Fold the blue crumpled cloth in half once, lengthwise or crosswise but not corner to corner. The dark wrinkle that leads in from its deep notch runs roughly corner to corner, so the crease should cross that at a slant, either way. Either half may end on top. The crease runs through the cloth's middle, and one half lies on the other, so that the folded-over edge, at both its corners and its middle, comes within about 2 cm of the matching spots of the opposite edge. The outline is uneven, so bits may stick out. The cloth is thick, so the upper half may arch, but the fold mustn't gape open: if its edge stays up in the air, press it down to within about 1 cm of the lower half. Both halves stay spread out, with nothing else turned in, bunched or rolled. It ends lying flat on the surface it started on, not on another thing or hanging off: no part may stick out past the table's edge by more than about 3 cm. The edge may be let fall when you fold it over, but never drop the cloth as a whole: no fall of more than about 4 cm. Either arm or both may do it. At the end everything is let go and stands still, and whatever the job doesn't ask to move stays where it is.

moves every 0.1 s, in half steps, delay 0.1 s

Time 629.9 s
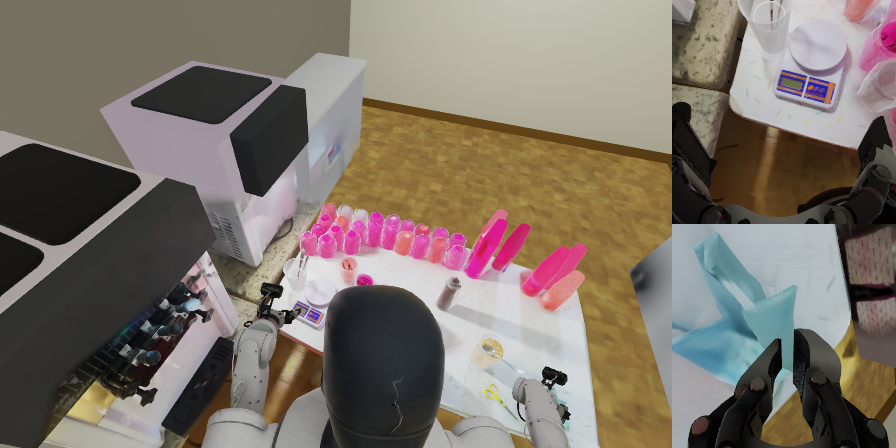C547 R699813314568573498557445440008e629728252 L455755386514559579598501482121e442751264

R508460500506510520492
R510448500510514524492
R511442504514518523492
R509448506516518521492
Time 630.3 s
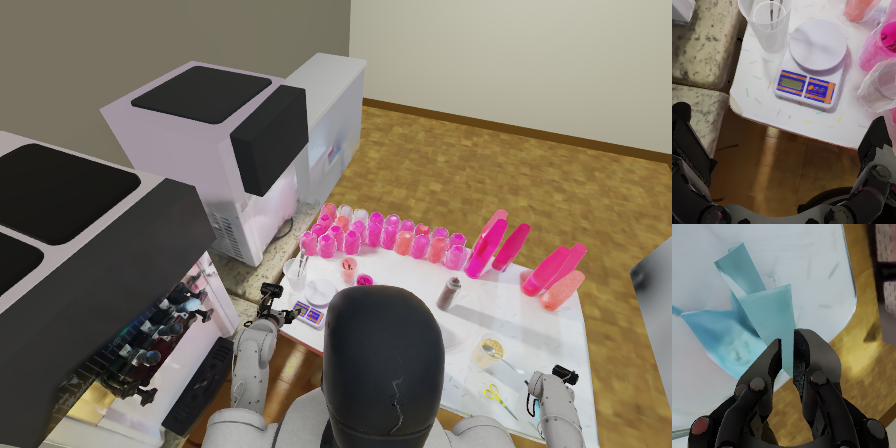C547 R698807313555584497560458432008e632725250 L455755386514559579598501482121e442751264

R501458506518520522492
R497462507518520522492
R491468513518520524492
R489474512518520524492
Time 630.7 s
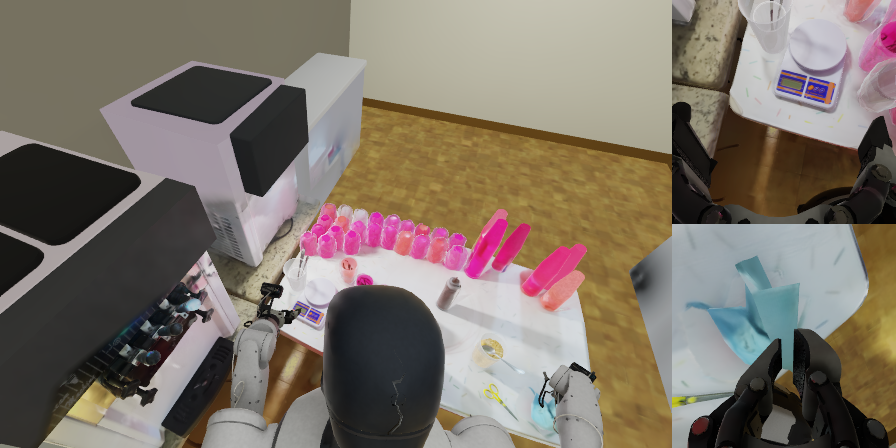C547 R697799315539592501556477421008e632723250 L455755386514559579598501482121e442751264

R491476517519522520492
R488476518521526518492
R486480520519526516492
R489486516516522511492
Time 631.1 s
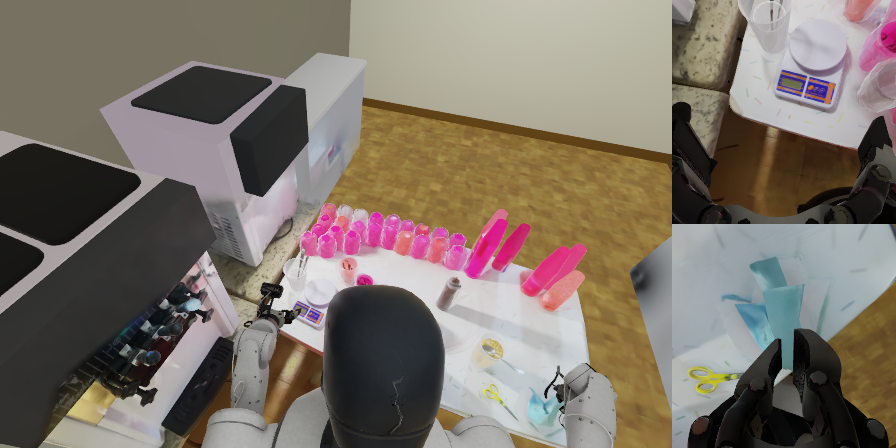C547 R693795318525597508546495411008e632724250 L455755386514559579598501482121e442751264

R491488515515516509492
R497492507509510506492e505490495
R498492508507508505492e509486496
R502492502504508503492
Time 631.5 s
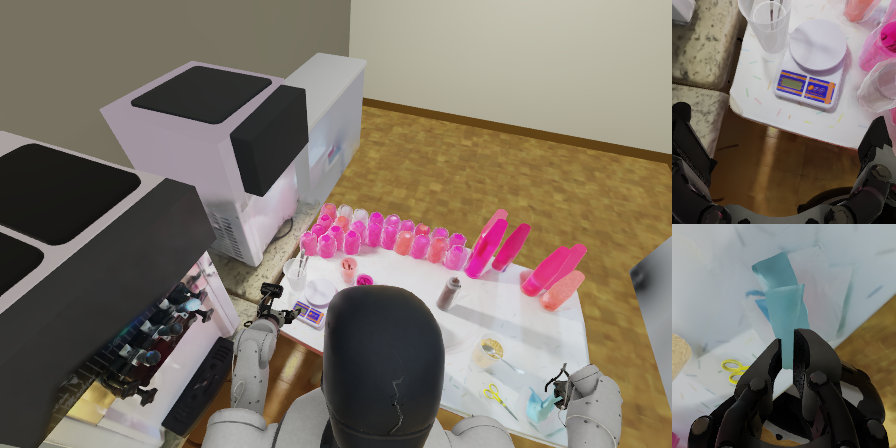C547 R690794321519597514537507407008e631725250 L455755386514559579598501482121e442751264

R499492504505512505492
R497492507509512506492
R496492509509512506492
R499494506506508503492e503494496
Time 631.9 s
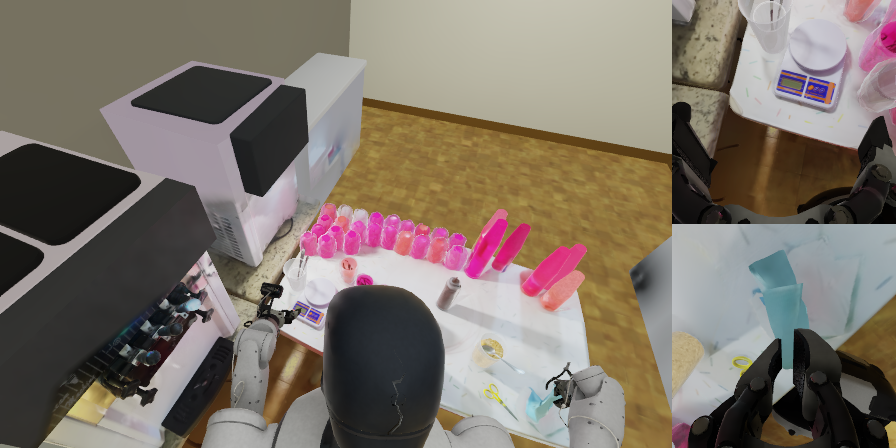C547 R689793321516597517530511405008e631725250 L455755386514559579598501482121e442751264

R501494504e505490497
R507496497
R505498497
R504498499
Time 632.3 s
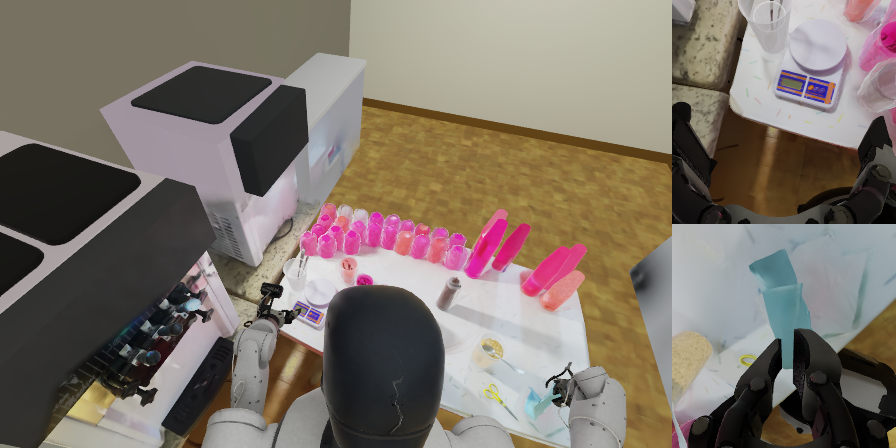C547 R689793322515597518528514405008e632724249 L455755386514559579598501482121e442751264

R504498499
R504498501
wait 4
R508504489500496500492
R516510479498494500492
R527518465496492499492
R530524459496488497492
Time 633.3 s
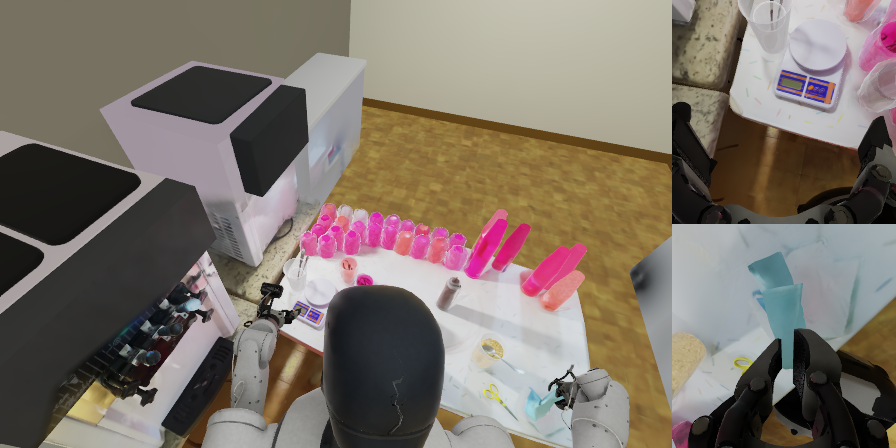C547 R691794320515597518531513406008e632724249 L455755386514559579598501482121e442751264

R533530457496488497492
R531534457496488497492
R528540461499488496492
R525544464499488496492
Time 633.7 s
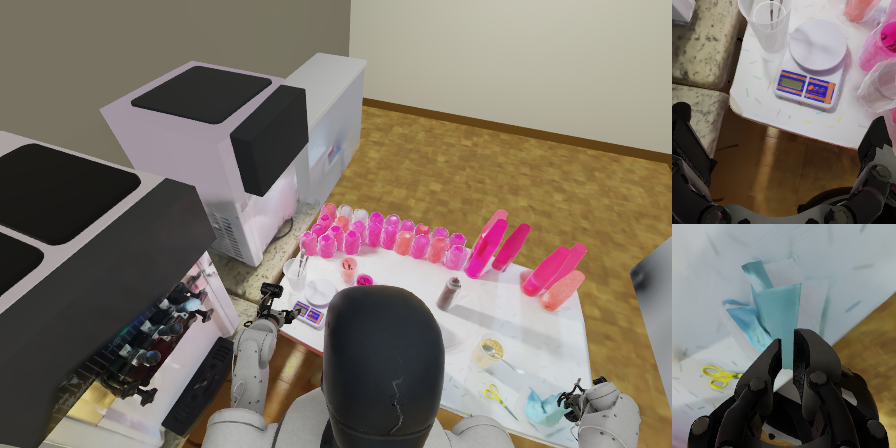C547 R698799313516597518541510409008e632723248 L455755386514559579598501482121e442751264

R521550465499490496492
R520550469499492496492
R510532482
R507530487
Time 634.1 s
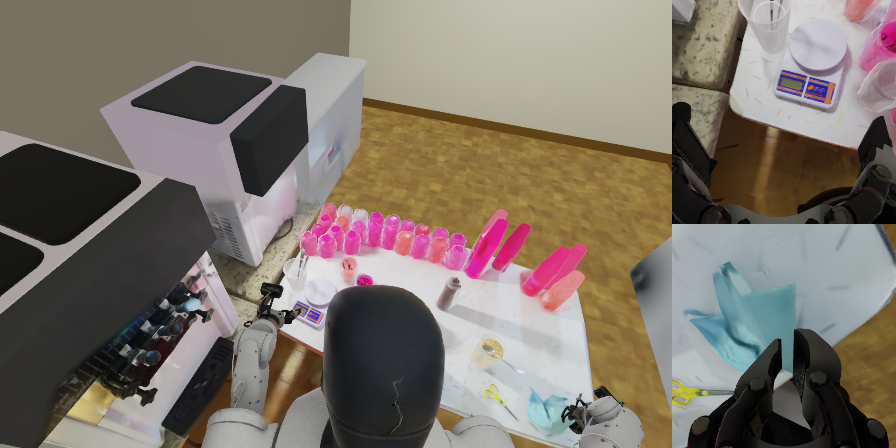C547 R702808306519596519547508412008e631724249 L455755386514559579598501482121e442751264

R508532489
R509532487502500500492
R505518495
R501518496
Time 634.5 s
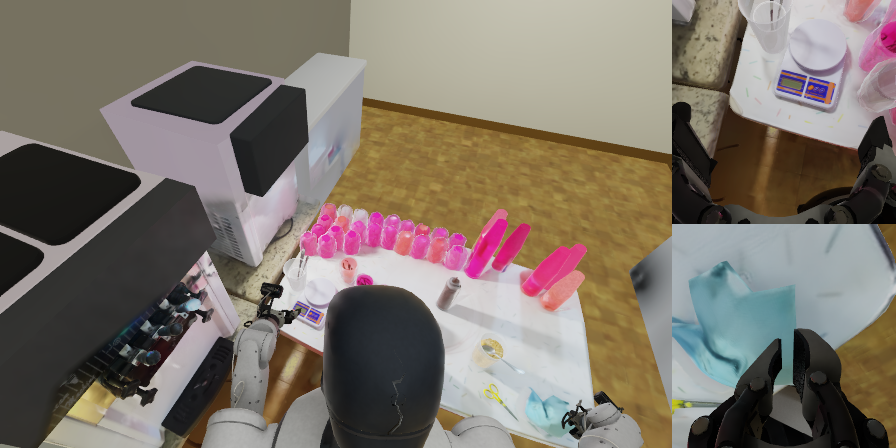C547 R704813304519596520548509413008e631725251 L455755386514559579598501482121e442751264

R500520498
R500520498
R500516500
R500514500
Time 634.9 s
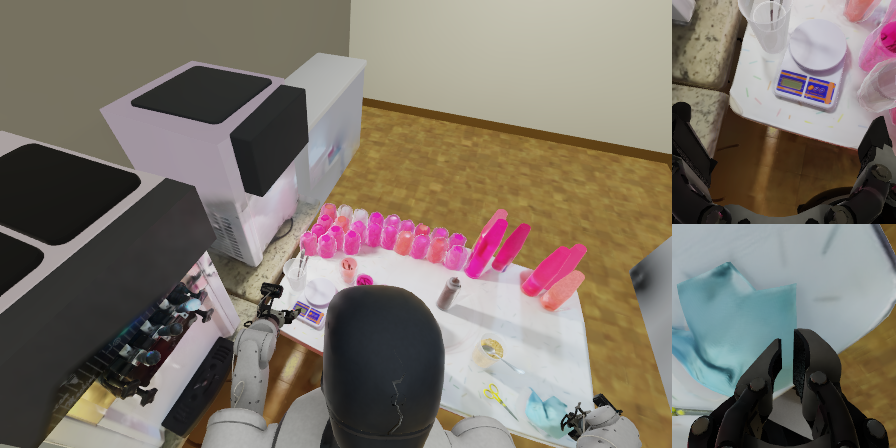C547 R705816304519596520548509413008e631726253 L455755386514559579598501482121e442751264

R500514500
R500514498
R498512500
R498508500
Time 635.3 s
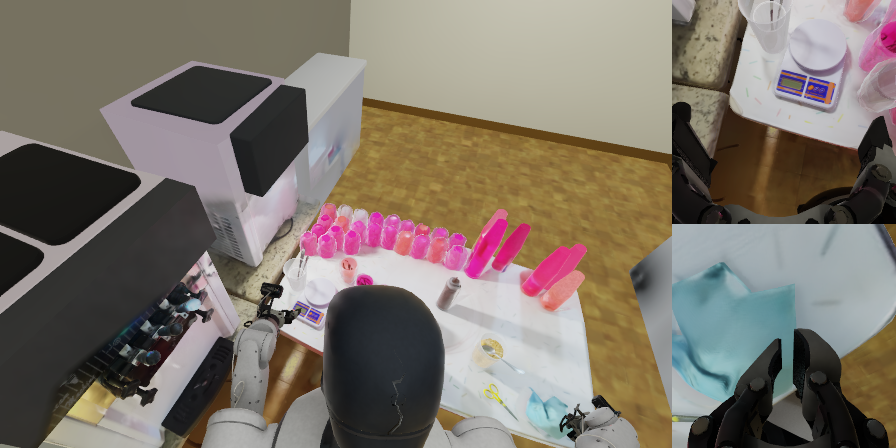C547 R705819303519596520548509412008e631727255 L455755386514559579598501482121e442751264

R498504502
hold
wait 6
R500500500500500498522
R500500500500500498522
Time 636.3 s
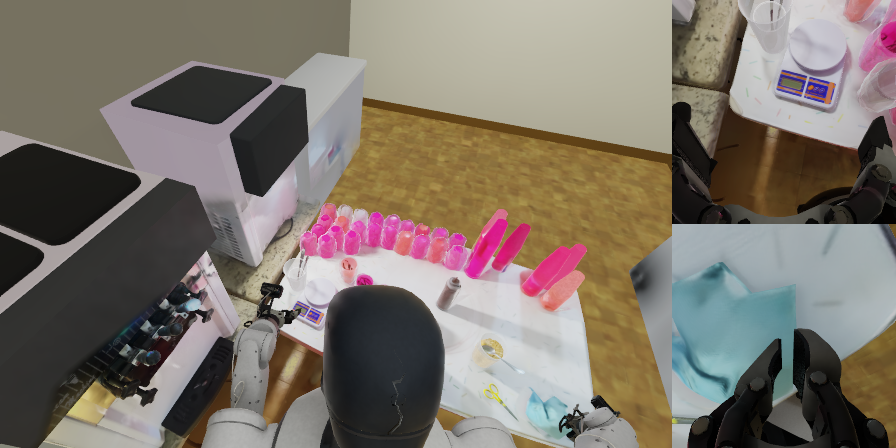C547 R705819303519596520548509413010e631727255 L455755386514559579598501482121e442751264

R500500498500500500518
hold
hold
hold
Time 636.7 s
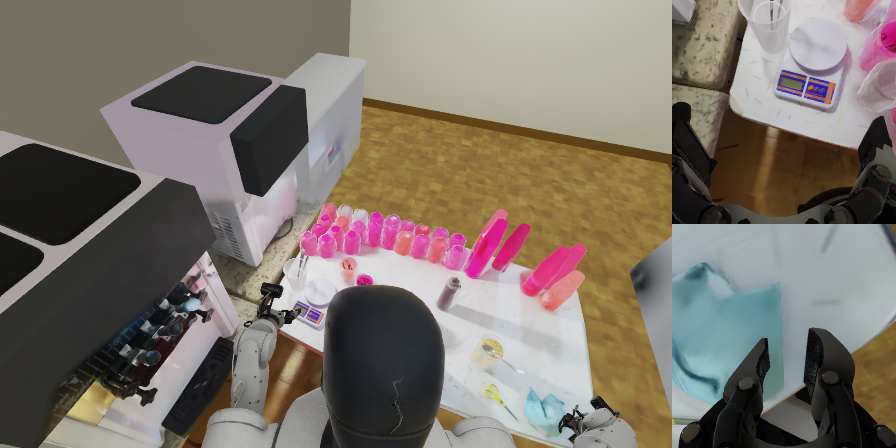C547 R705820303519596520548509413029e631727255 L455755386514559579598501482121e442751264

hold
R504496503498500502500
R507494503495498505500
R509496504495498507500
R511498504497500507500
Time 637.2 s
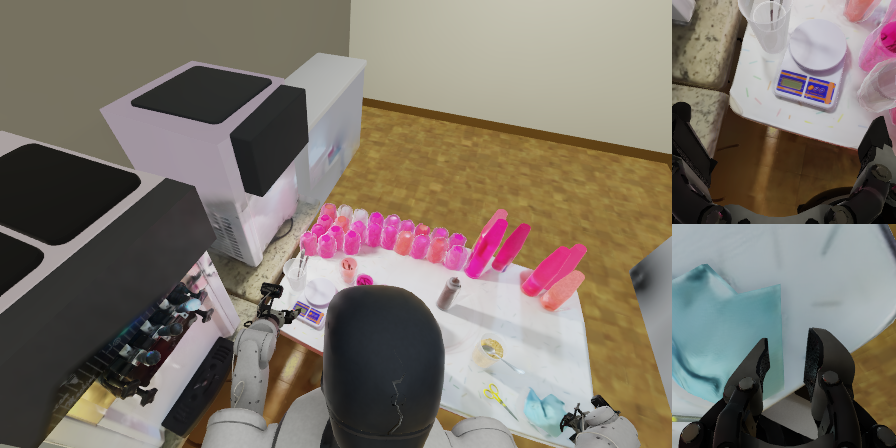C547 R705819303516597518548508413029e632726258 L455755386514559579598501482121e442751264

R507504503
R504508503
R500512500
R500512500
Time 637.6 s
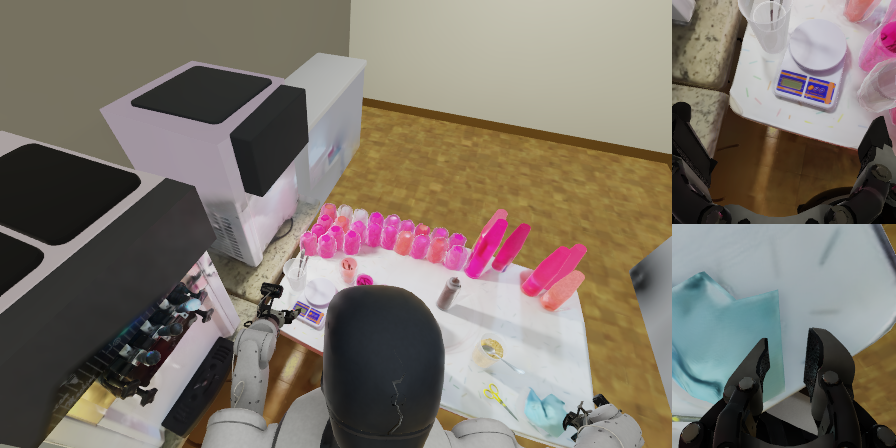C547 R707820304514598517548508413029e633725264 L455755386514559579598501482121e442751264

R498514500
R498514500
R500500500
R500500500
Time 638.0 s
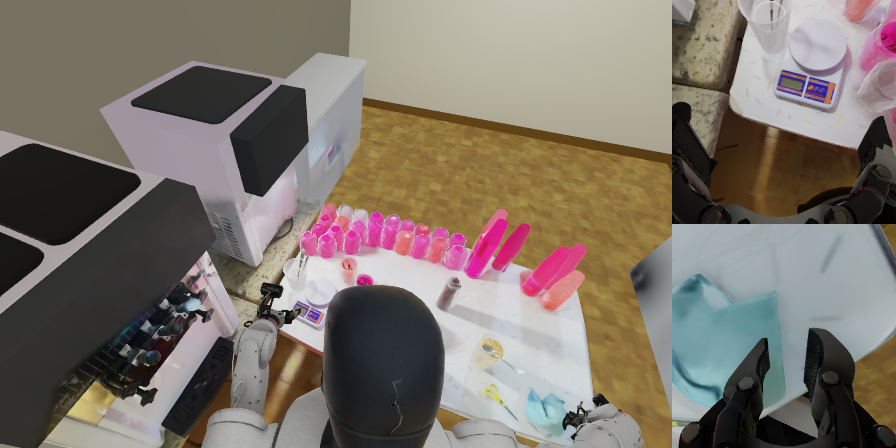C547 R708821304514597517548509413029e634725266 L455755386514559579598501482121e442751264

hold
hold
R498502498500500500470
R498502498500500500470
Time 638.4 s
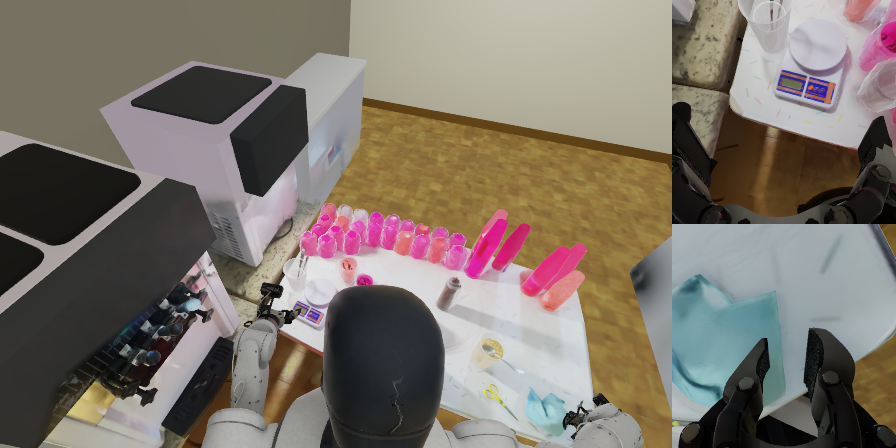C547 R708821305514597517548509413024e634725267 L455755386514559579598501482121e442751264

R499504496500500500481
R499504496500500500492
R498502498500500500492
R498502498500500500492
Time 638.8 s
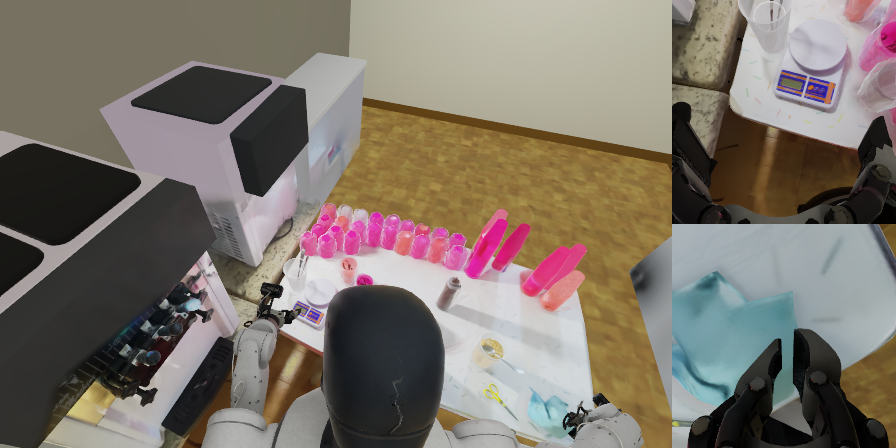C547 R708821305514597518548509413008e634725266 L455755386514559579598501482121e442751264

hold
hold
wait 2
R498490502
R496478501
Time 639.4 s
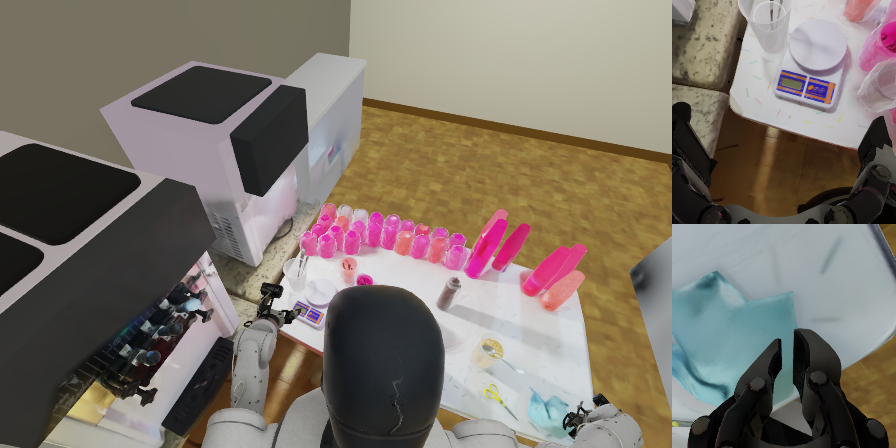C547 R707821304514597518548509413008e634725265 L455755386514559579598501482121e442751264

R497464504
R499454506
R500450508
R500448508
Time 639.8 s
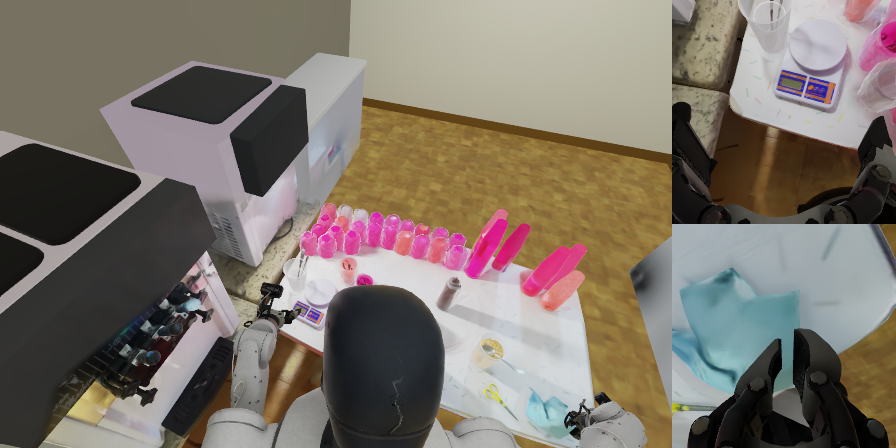C547 R706815304513598517547509412008e634724259 L455755386514559579598501482121e442751264

R500448508
R500448508
R498448510
R498448512
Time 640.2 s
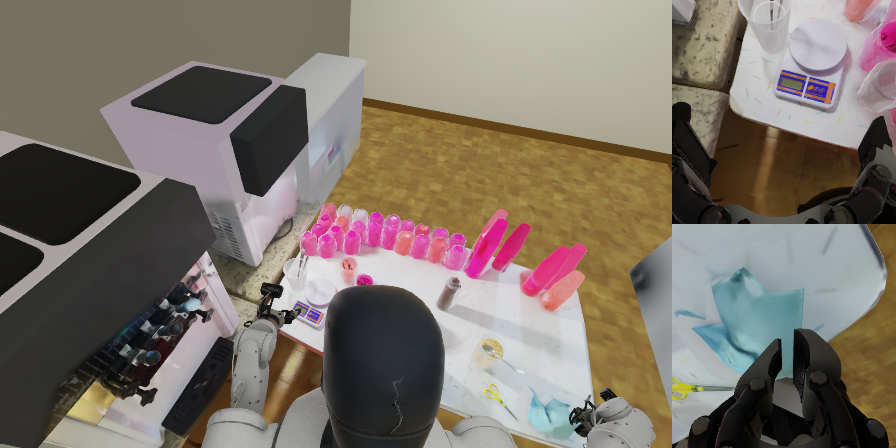C547 R705806305513598517547509412008e634722253 L455755386514559579598501482121e442751264

R495448513
R493450515
R488452520
R483456523
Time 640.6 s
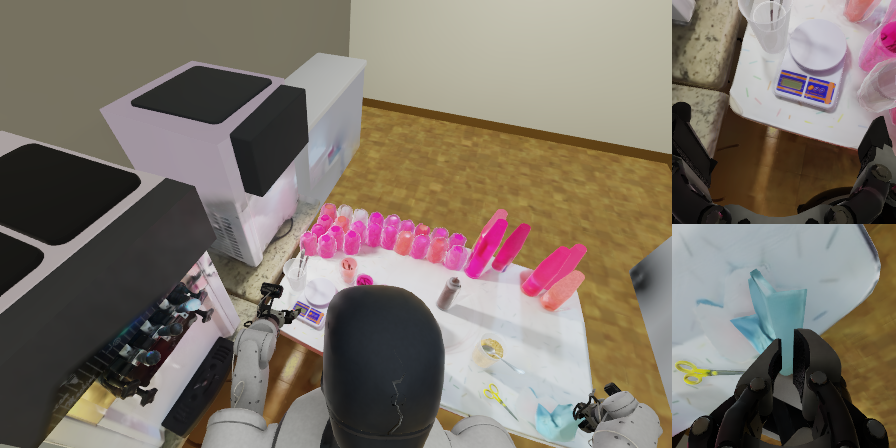C547 R703797307514598517547509412008e634719249 L455755386514559579598501482121e442751264

R479460526
R477464526
R486476518
R496488509e505486495
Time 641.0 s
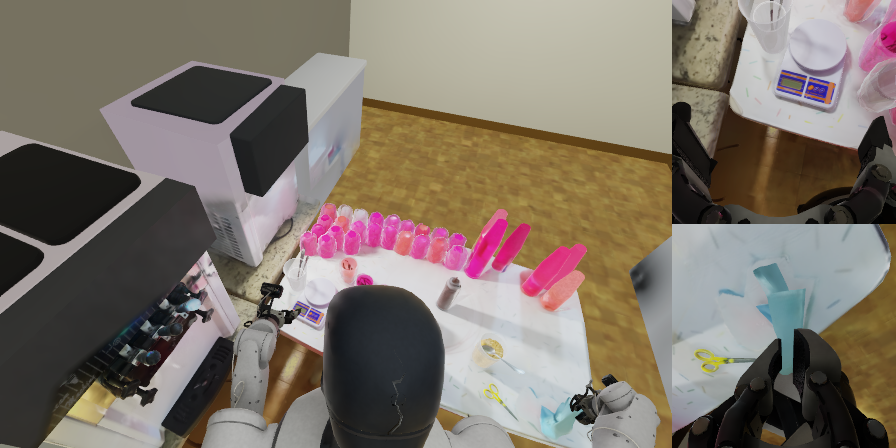C547 R699790311514598517548509412008e634718247 L455755386514559579598501482121e442751264

R501496504e507488497
R504494503
R501496504
R501496504
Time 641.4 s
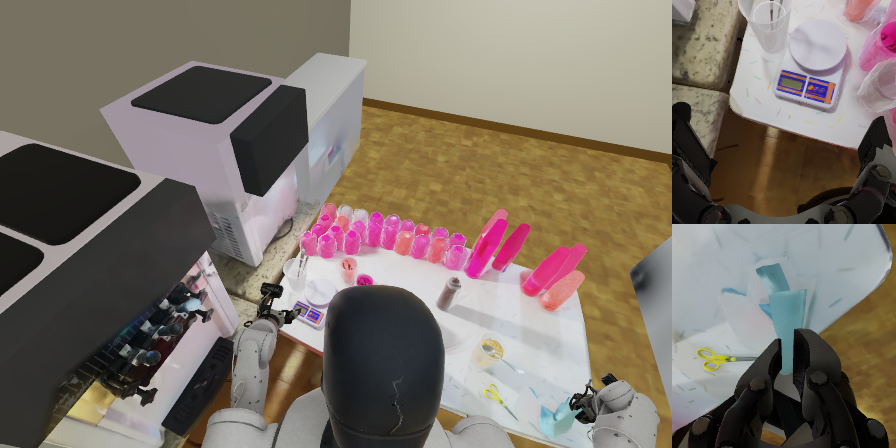C547 R699790311514598517548509412008e635717246 L455755386514559579598501482121e442751264

R501496504
R501496504
hold
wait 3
R500500502505500497492
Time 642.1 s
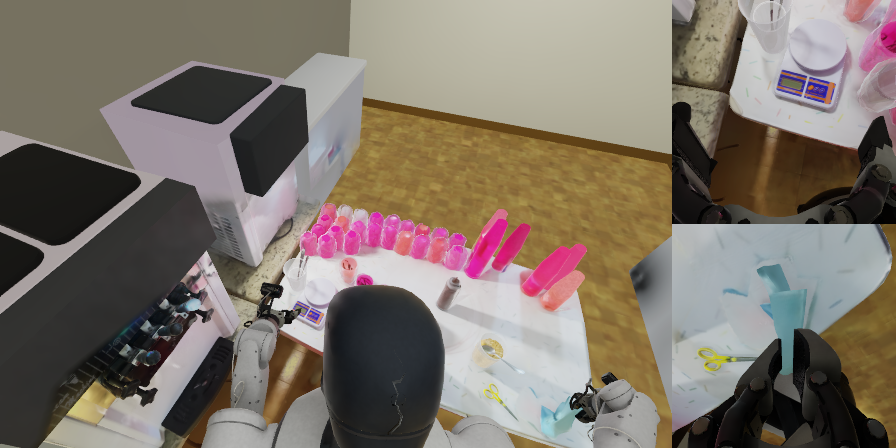C547 R699789311514597517548509413008e635717246 L455755386514559579598501482121e442751264

R500498502508500491492
R496500499512500488492
R496500501517500487492
R496500501519500485492
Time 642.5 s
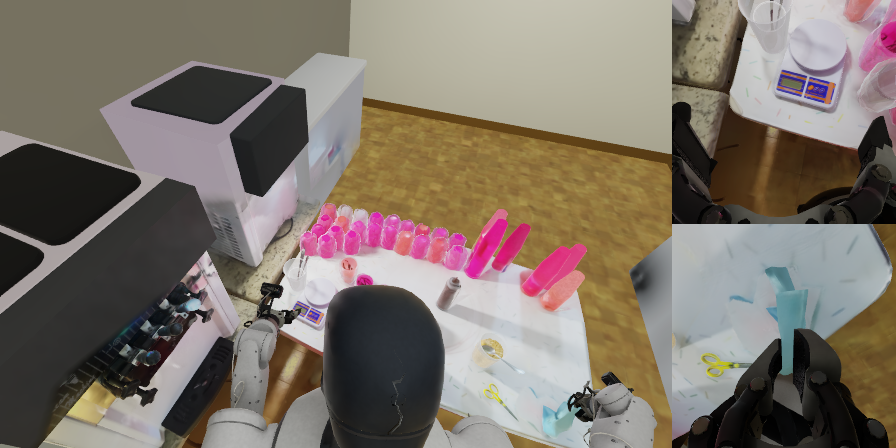C547 R699788313520595524549511414008e632720242 L455755386514559579598501482121e442751264

R496500501517502485492
R494500501517502485492
R494498501517500485492
R494498501519500487492
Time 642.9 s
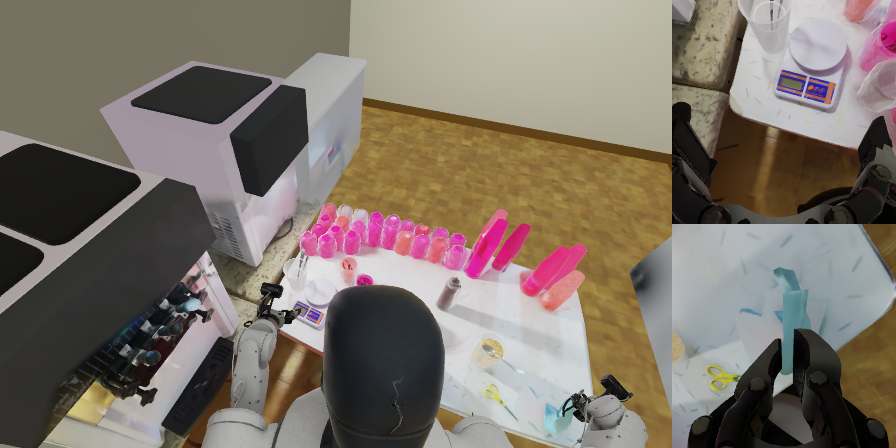C547 R699788314531588536551517415008e625725236 L455755386514559579598501482121e442751264

R496498501519502487492
R496500497510502492492
R496502497
hold
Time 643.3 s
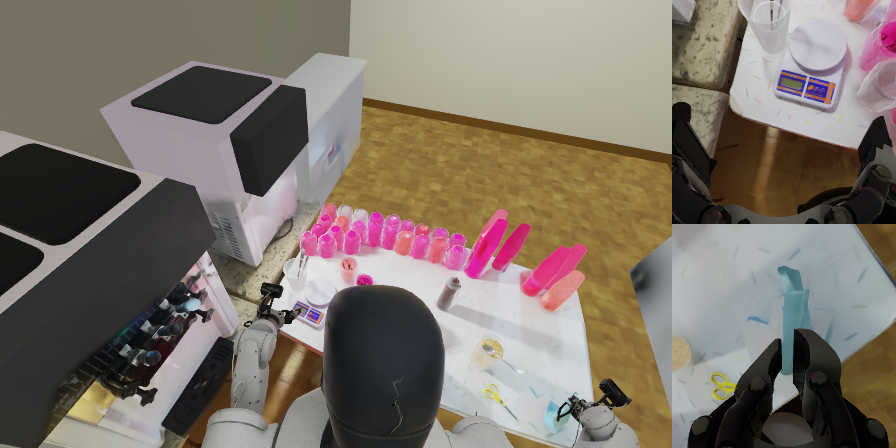C547 R698788314537582543552521417008e619728232 L455755386514559579598501482121e442751264

hold
hold
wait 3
R500490502
R497482504
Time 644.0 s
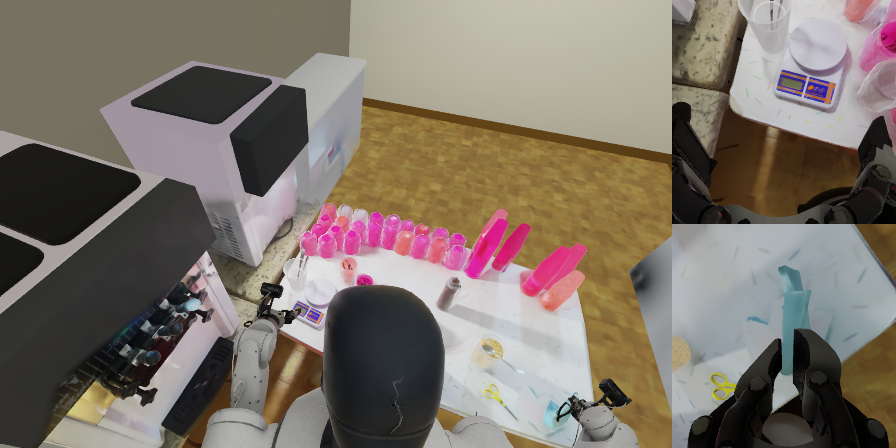C547 R698787314537582543552521417008e619728232 L455755386514559579598501482121e442751264

R492476509
R487474514502500498492
R482480521
R477492524
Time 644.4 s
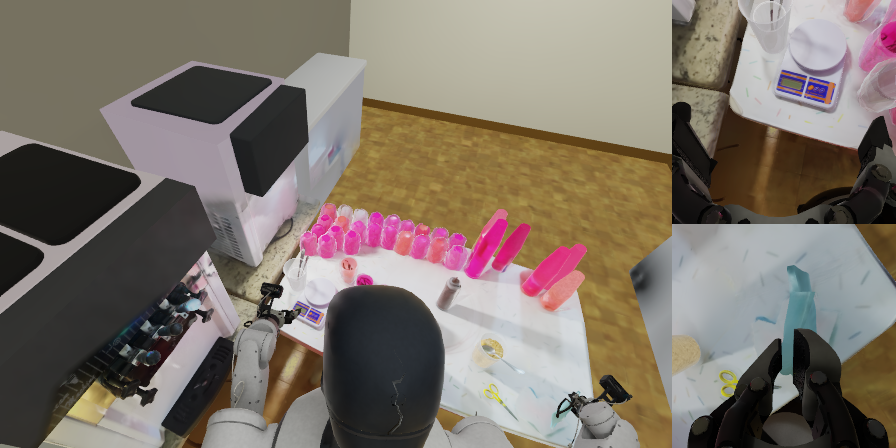C547 R696783316538582544552521417008e619728232 L455755386514559579598501482121e442751264

R475506526
R474512528
R477518526
R477520524
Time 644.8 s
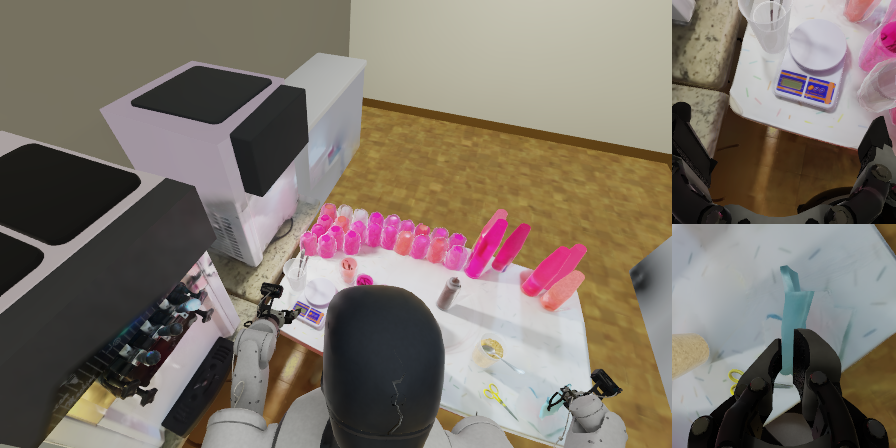C547 R692784321538581544552521417008e619729232 L455755386514559579598501482121e442751264

R485514513
R488514512
R489516512
R488518512
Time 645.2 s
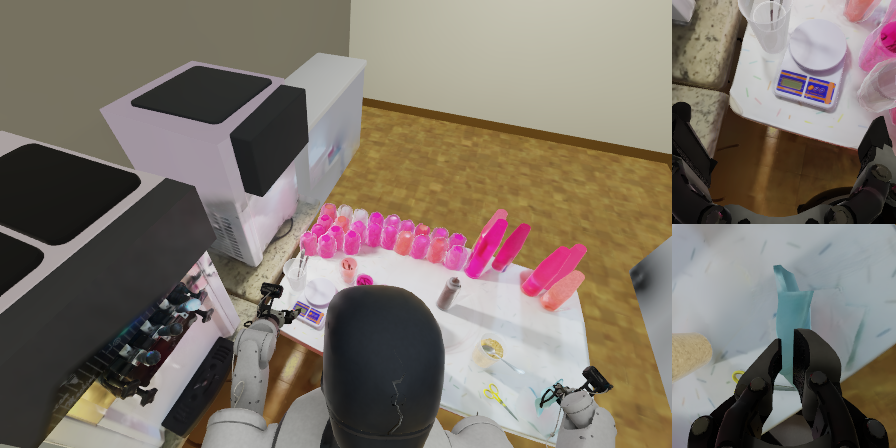C547 R689787323538581544552521417008e618730233 L455755386514559579598501482121e442751264

R493512507
R495510505
R495510505
R493512507
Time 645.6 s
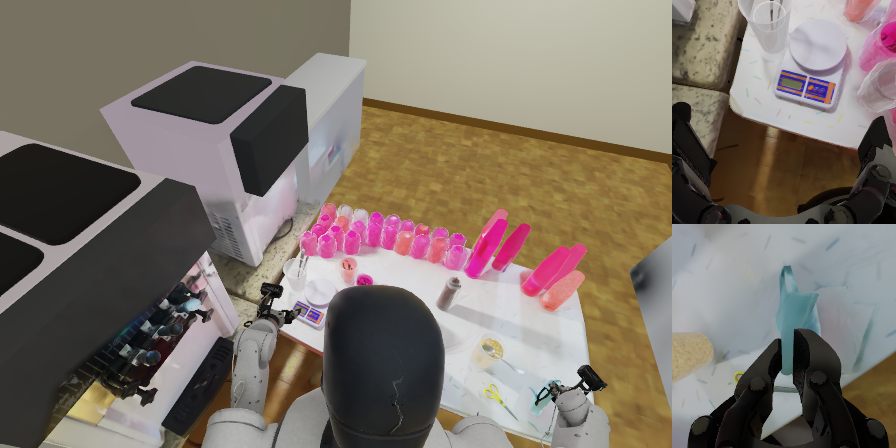C547 R688789325538581544552521417008e618731234 L455755386514559579598501482121e442751264

R493514505
R495514505
R495510505
R497506504
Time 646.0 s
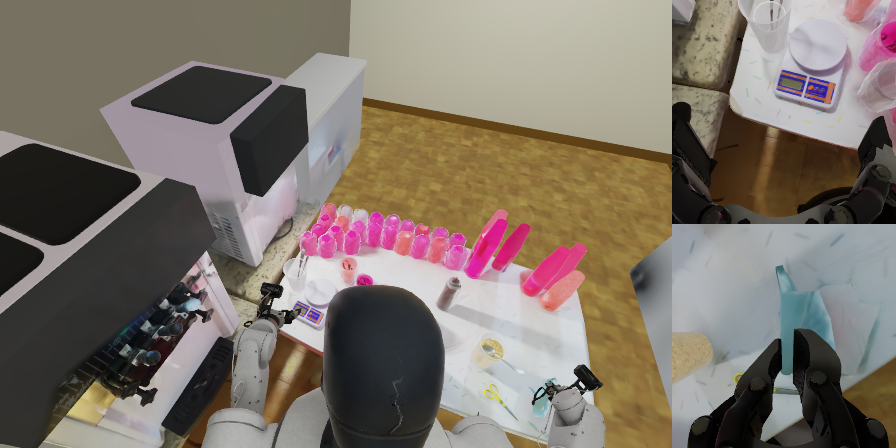C547 R687791326538581544552521417008e617732235 L455755386514559579598501482121e442751264

hold
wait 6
R493502507
R485504513
R478510520500500502492
